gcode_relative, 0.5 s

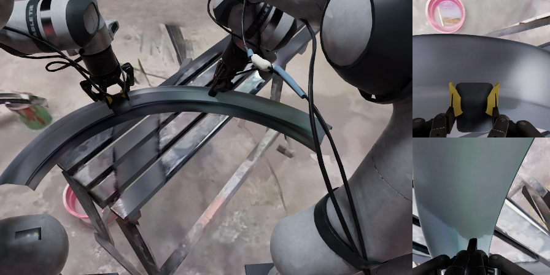R 518 -113 1006, -5 43 -90, -100 -1 6, 0. L 480 162 1016, -4 -13 -99, 46 -88 10, 51. Camera -132 -25 1602, 62 -7 -78, -7 -100 4

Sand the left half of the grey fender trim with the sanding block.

T1 G91 G1 X0.0 Y-0.6 Z0.0 A0.0 B0.0 C0.0 S0.1
T2 G91 G1 X20.6 Y-60.3 Z-2.0 A1.0 B1.7 C-7.9 S10.7
